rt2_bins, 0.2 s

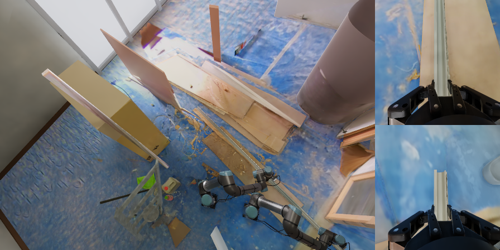R -61 -1008 44, -11 -16 -98, -81 58 0, 39. L 390 -375 42, -14 -19 -97, -81 58 0, 39. Camera -1 7 2595, 30 25 -92, 25 -95 -17

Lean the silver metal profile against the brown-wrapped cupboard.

0 127 128 128 128 128 128 255 128 128 128 128 128 128 254
